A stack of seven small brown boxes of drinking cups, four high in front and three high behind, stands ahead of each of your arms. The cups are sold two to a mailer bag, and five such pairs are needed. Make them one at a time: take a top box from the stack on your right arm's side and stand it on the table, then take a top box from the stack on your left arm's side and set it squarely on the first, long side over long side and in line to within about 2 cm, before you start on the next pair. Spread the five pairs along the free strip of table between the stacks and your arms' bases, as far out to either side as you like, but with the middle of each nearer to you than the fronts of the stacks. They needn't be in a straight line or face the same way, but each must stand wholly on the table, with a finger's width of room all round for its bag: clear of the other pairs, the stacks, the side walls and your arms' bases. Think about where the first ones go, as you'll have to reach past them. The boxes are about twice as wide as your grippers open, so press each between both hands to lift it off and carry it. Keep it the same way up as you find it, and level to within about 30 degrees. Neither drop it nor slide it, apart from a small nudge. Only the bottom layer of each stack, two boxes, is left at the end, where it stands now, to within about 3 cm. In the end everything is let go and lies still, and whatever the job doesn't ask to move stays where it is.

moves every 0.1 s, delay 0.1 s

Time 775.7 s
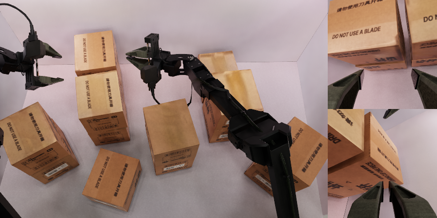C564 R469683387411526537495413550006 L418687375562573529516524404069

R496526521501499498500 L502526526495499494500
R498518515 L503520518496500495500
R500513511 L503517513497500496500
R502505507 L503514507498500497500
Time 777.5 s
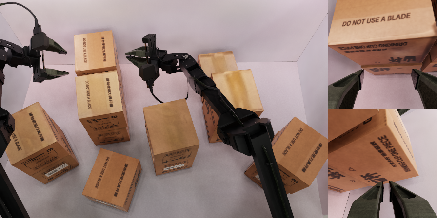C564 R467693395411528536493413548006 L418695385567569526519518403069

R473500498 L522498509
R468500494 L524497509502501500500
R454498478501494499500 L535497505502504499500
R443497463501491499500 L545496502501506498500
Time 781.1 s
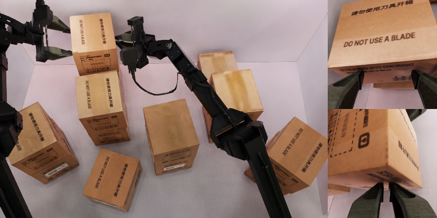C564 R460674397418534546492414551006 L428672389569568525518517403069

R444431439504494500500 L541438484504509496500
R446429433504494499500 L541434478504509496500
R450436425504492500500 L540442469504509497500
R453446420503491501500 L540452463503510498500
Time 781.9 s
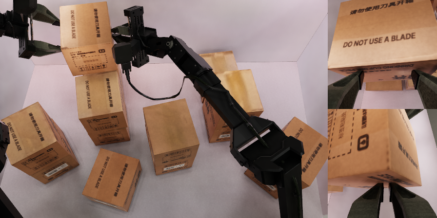C564 R464649377421534550493413548006 L432649369569568524516518403069

R476496398498485507500 L536496434501509502500
R479500399497486507500 L535501433500509502500
R482504399496487508500 L534503432500509502500
R486506401497488507500 L533506432500510502500
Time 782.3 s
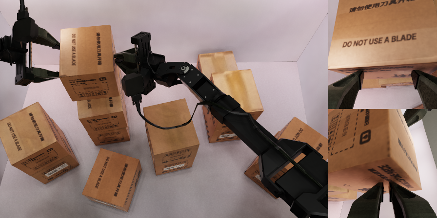C564 R467649357416530545494412548006 L435649351566572521513517402069

R489507402497489507500 L532506433500512502500
R492508404496491506500 L529506433500513502500
R493507408497493506500 L528505437499513501500
R494508413497495505500 L525504440499513501500
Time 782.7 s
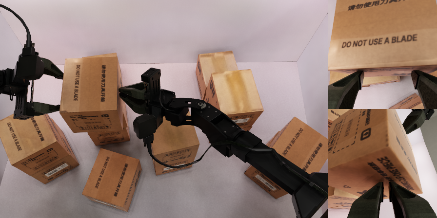C564 R472651329412524541498412548006 L440650326563576516504518402069

R494510424497496504500 L523506449499513501500
R493511432497496504500 L521506456499513501500
R493515441498496504500 L520510463499513500500
R492518447498495504500 L519514467499512500500
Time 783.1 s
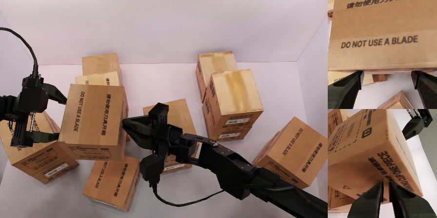C564 R475652313412521543502412547006 L442652313561579511495518402069

R492531453497496503500 L517523472499512500500
R491540457497497503500 L516531476499512501500
R492552461498499502500 L515545480498512500500
R493560464499501502500 L514556482497513500500
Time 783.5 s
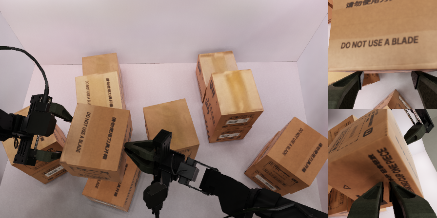C564 R476661302411518543506412548006 L444660305557582506485518403069

R493561468499501501500 L513559485497512499500
R494558471500501500500 L513559487496510499500
R494549477501500499500 L513551488496508498500
R495542480502499499500 L513544488496507498500
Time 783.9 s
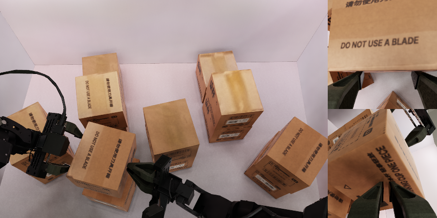C564 R475682295414516549511414549006 L444680301554584500474518405069

R495532483 L512533490496505498500
R496525485501497499500 L512526491496504497500
R496515487501496499500 L512516492496503497500
R495509487501496499500 L512510492496503496500
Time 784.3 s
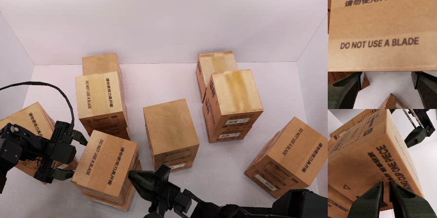C564 R475689294415516550513413548006 L444688301554584499472517406069

R496506488501496499500 L513507492496503496500
R496506488501496499500 L512505492496503496500
R496506488501496499500 L512504492496503496500
R496505488501496498500 L512504492496503496500
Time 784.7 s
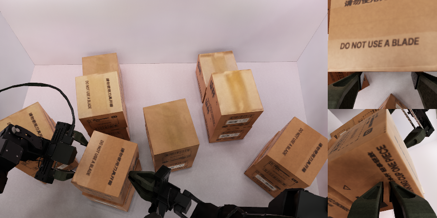C564 R475690294415515550513413548006 L444689301553584499472517406069

R496506488501496498500 L512505492496503496500
R496506487501496498500 L512505492496503496500
R496505488501496498500 L512505492496503496500
R496505488501495498500 L512505492496503496500
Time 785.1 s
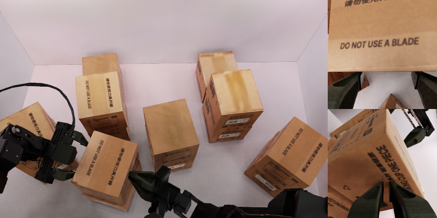C564 R475690294415515551513413548006 L444689301554584499471517406069

R495510485501496497500 L510510490496503495500
R494513483501496496500 L509516487496503494500
R494516483501496496500 L508517487496502494500
R495514485501496497500 L509516488495502495500
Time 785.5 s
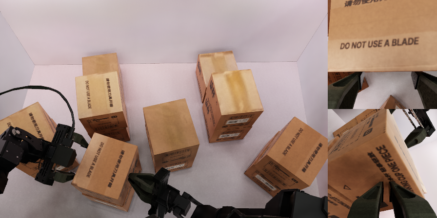C564 R475692292415517551512413548006 L444691300555584499470518406069

R496510488501496498500 L510510491496502495500
R496508489501496498500 L510507492496501496500
R499508489501497497500 L501506495496500497500
R502509491500498497500 L493505500497499498500
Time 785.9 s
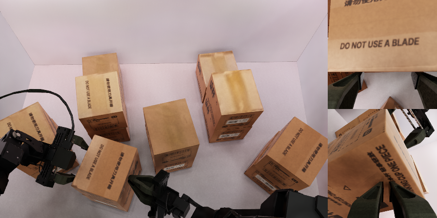C564 R475693292416517551511413548006 L443693299556583499471518406069

R507506490500497498500 L488505501497499499500
R513503489501497498500 L484504503
R515502492500497498500 L487502505
R514501496498497499500 L492499506
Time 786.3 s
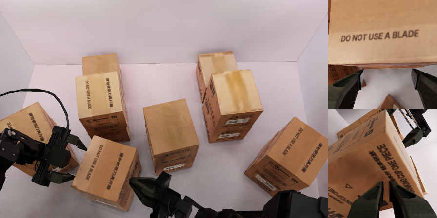C564 R476692290415517549511413548006 L440693300556583498471518406069

R517499501496496500500 L495495508497499501500
R521497504495496500500 L495492511497498501500
R528495505494495500500 L496489515496498501500
R531492505494494500500 L497486517496498502500
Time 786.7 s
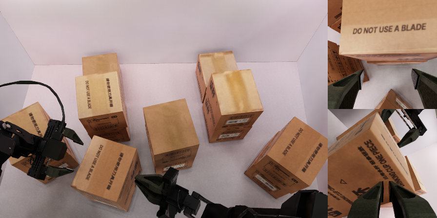C564 R481688291412516545512416552006 L438690304555583499473517405069

R536490507494494501500 L501482521496498502500
R539490508493494500500 L504481524495498502500
R541491511493496499500 L509481525495498502500
R541492514494497498500 L513481526495498502500
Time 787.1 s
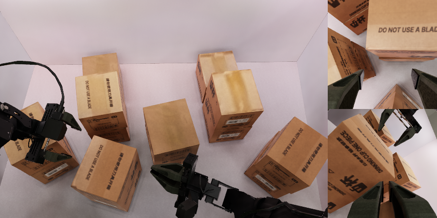C564 R492681296409514539514421559006 L439682312553585498476513404069

R541495518494499496500 L521484526496497501500
R540495522495500496500 L526486526496497501500
R542496527494501495500 L535488526496496500500
R543498529493501494500 L541489526496496500500
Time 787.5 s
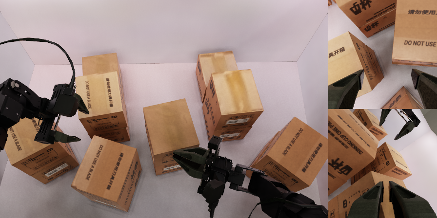C564 R508674306410518539514425565006 L447674322552585497482508402069

R547503533490501492500 L548492525496496499500
R549507534487501491500 L553494524496496499500
R554508535485501489500 L557496523496495499500
R557508535485501489500 L560497522497496499500
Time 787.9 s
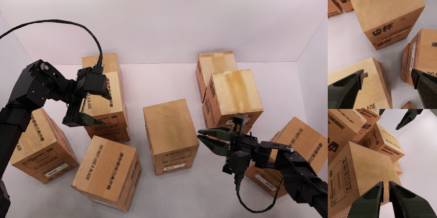C564 R523672318413528540511431572006 L463670330553585496487504401069

R562506535485501488500 L561499521497495499500
R564506534485500488500 L561500520498495499500
R565508532484500487500 L562502519499495500500
R567509531483500487500 L562504519499494500500
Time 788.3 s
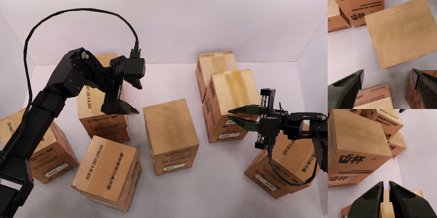C564 R545672332419546536504443582006 L484669337554584497494500400069

R566513530481499486500 L563508519499494499500
R565518530480499486500 L563511519499493499500
R555524529480499486500 L559516518499493499500
R548528529481499486500 L555521516499493500500
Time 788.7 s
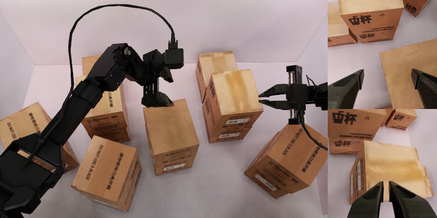C564 R567674344429566525497462592006 L506671344555584499503497400069

R532533527482498487500 L547527515499494500500
R521536524482497489500 L540530514499495501500
R507533520485496491500 L528531512499496502500
R498531516487495492500 L520529509499497503500
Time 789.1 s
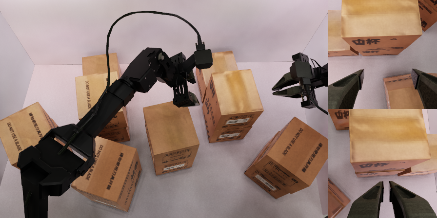C564 R579684354440579510494483598006 L523681348554584501510494401069

R494524510491496494500 L511523507500498502500
R493518506493496496500 L507517506500498502500
R496511503496498498500 L504509504
R497507501498498499500 L501503504
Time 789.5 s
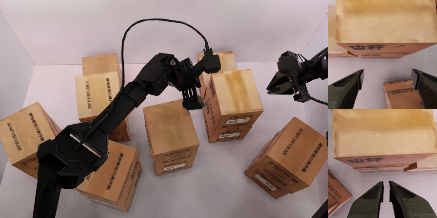C564 R578691358446584500490494599006 L527689350551586500513492401069

R498504500 L500499503
R497505499 L500499503
R497505499 L500499503
R496504499 L500500502
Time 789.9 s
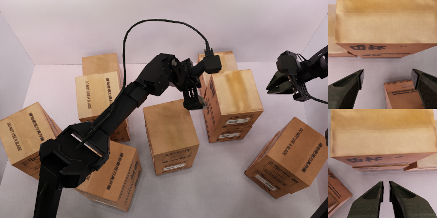C564 R579691358446584499490494599006 L527689350551586500513493401069

R496504499 L499499502
R498502499
R499502499
hold
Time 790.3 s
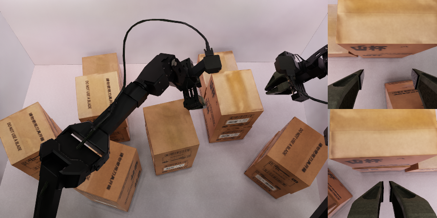C564 R578692358446584498489495599006 L527689350551586501513493401069

hold
R490500497 L508503502
R481498495501500501500 L515506503501500499500
R474497494 L521509502
R474495495501500501500 L524509500
R469494497501498502500 L530504491500503499500
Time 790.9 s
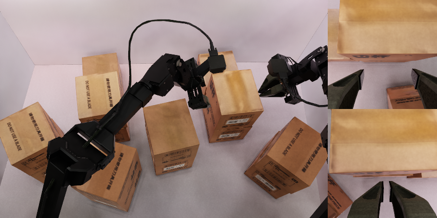C564 R571693356445584498487495599006 L533691352552585502514494401069

R463493497500497503500 L534499482500504498500
R466493497500496503500 L530498479500505498500
R462492496500494504500 L531497475499505498500
R463492496500494504500 L530497475499505498500
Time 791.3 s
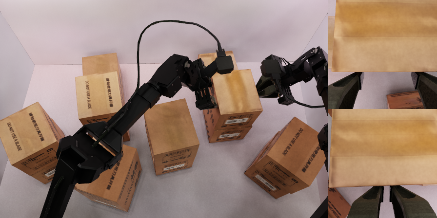C564 R568693356445584498488495599006 L536692352552585502513494401069

R464492496500494504500 L529497475499505497500
R465492497501494503500 L527497476499505497500
R467492497500495503500 L525496477500505497500
R467487497501494503500 L525491477500505497500
R467483497501494503500 L526486476500505496500
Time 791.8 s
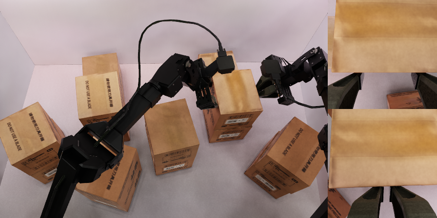C564 R568693356445584498488495599006 L536692352551586502513494401069

R466474497501494503500 L525476475500505496500
R467466496502494503500 L524463475501504495500
R467457493502494502500 L523453471502505494500
R466452490502493502500 L521444469502505494500
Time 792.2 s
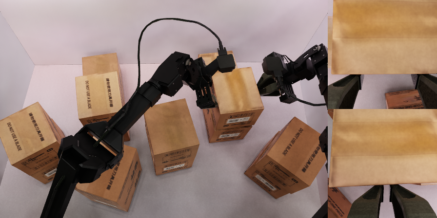C564 R568686355445584498489495599006 L536688351551586501513493401069

R466454488502493501500 L520444467502505494500
R466457487502493501500 L520448467502505494500
R467470491502494502500 L521461470502505494500
R468482494501494503500 L522471473502505495500
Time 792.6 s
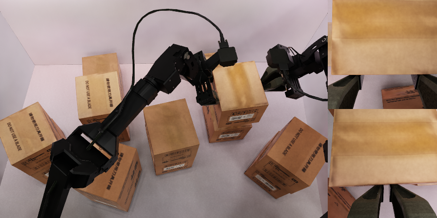C564 R567676352447585499489494599006 L535678348552585501513493401069

R469488497501493503500 L523478476502504495500
R469490497501493503500 L523480476501504495500
R469491497501494503500 L523480477501505495500
R469491497501494503500 L523481477501505495500
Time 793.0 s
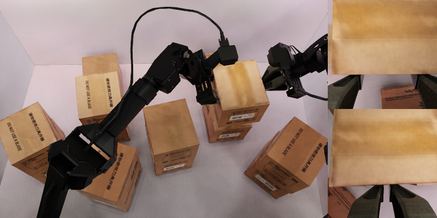C564 R567674351447585499489494599006 L535676348552585501513493401069

R469491497501493503500 L523482477501505495500
R469491497501494503500 L523483477502505495500
R469491497501494503500 L523483477501504495500
R468483493501494502500 L521476473501504495500
R467475489501494502500 L519470469501505495500
R466465482501494502500 L515460462501505495500
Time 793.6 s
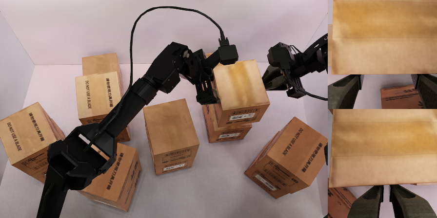C564 R567673351447585499489494599006 L534675347553585501513494401069

R464459477501493501500 L512455457500505495500
R461455466501493501500 L506451449500504496500
R459455457500494501500 L502450442500504496500
R457462445499494500500 L496456433500505498500
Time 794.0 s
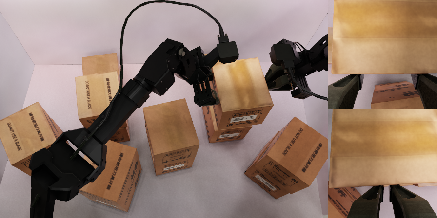C564 R564661343449586500489494599006 L531663339554584502513494401069

R455469437499494500500 L492465427499504499500
R455479432499494501500 L488476423499503500500
R456486430499495502500 L486485421499503500500
R460492428498494502500 L487493422500502500500
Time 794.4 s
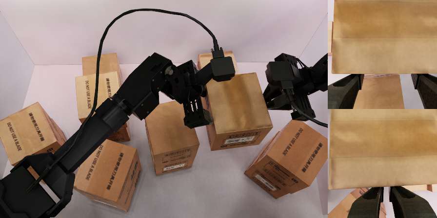C564 R555651320452588500490495599006 L523652316551586501513493401069

R463495428498494502500 L488498422500501500500
R467501432498493503500 L490503426499500500500
R469505435498492503500 L491508431499499499500
R472514447498493504500 L493517444500498499500
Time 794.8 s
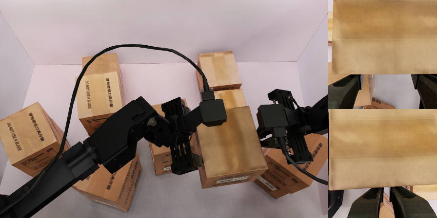C564 R549650299453588499487494599006 L517651295550587502515494401069

R475521456497493504500 L495524453500498499500
R476533469497493505500 L496537467500498499500
R477542476497494505500 L496546476500497500500
R476556485496495505500 L496560486500497501500
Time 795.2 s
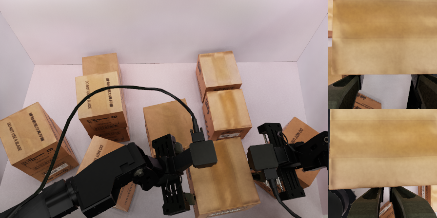C564 R544659286453588497483494598006 L513660280549587504518494402069

R476565490495495505500 L496569491499498502500
R477570494495495504500 L496573497499498502500
R478571496495496503500 L496575500499498503500
R479571495496497503500 L496574502499498503500
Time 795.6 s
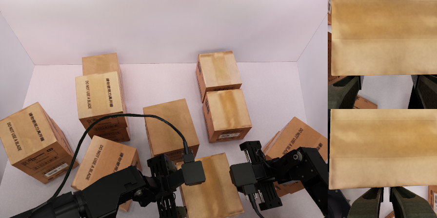C564 R541681284453588494479495598006 L509682277546589505522494403069

R480570495496498502500 L496572503499498502500
R482563495497499501500 L497564503500498502500
R484558493497499500500 L498558503
R487548492497499500500 L500547503500499501500
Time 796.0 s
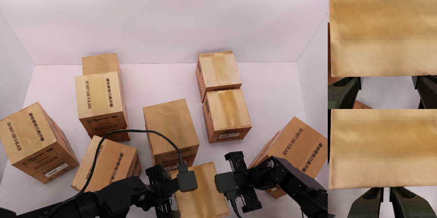C564 R538705285455589493476496597006 L506706278542591504523493403069

R489540491496499501500 L501540502
R490528491496500501500 L502528502
R491520491497500501500 L503519502
R492511491497499501500 L503511502
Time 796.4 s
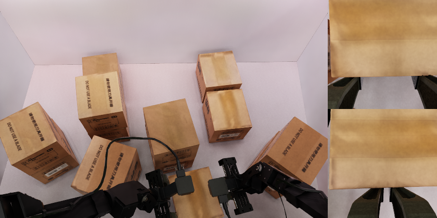C564 R537718285456589493476496597006 L505719278541591503523493403069

R492505491497499501500 L504505502
R492502490496499501500 L504503502
R493502490496498501500 L504502501
R493502490497498501500 L504502501
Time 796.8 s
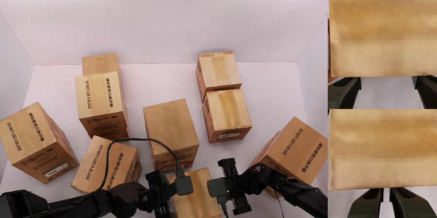C564 R536720285456590494477496597006 L505720278541591503524493403069

R493501490497498501500 L504502501
R492501490496498501500 L504502501
R492501491497498502500 L504501501
R492501490496498501500 L504501501
R492501491496499501500 L504501501
R493501490496498501500 L504501501
R493505490496498502500 L504504501501499500500
R494509489496498503500 L504507501501499501500
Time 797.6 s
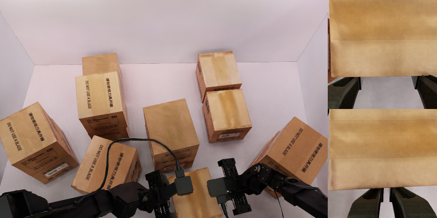C564 R536720285456589493477496597006 L505721278540592503524493403069

R494510489496498503500 L505508501
R495508490496499502500 L506507501
R495506491496500501500 L506505502
R495504491496500501500 L505503502
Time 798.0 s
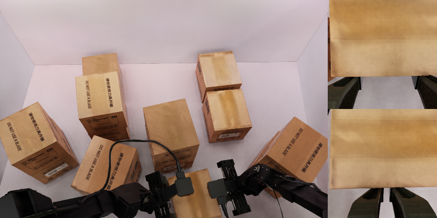C564 R536722285455589493476496597006 L505722278539592503524493403069

R501503493497500501500 L498502501501500500500
R508503495497501501500 L491502499
R513503496496501500500 L485503498
R516503497497501500500 L481503496500500501500
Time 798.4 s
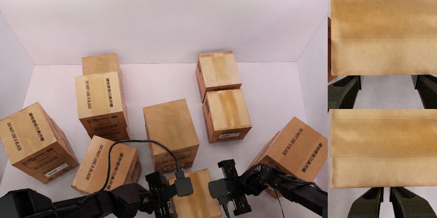C564 R537722285454589492476496597006 L504722278540591504524494403069

R513501498 L486499497499501501500
R508499498499502500500 L494492498500502500500
R505495499500501500500 L499482496500504499500
R505491501501501499500 L499475495500505498500
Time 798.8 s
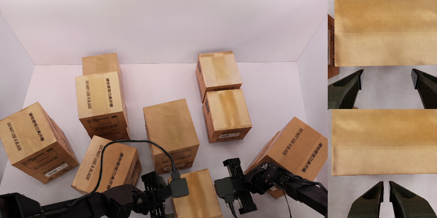C564 R540722286454588493476495597006 L502719277542591504522494403069

R505485505502502499500 L499463495501506496500
R504480509503502500500 L499454496501507495500
R503472515503503501500 L493446501501507495500
R502466518503503501500 L488441506501506497500
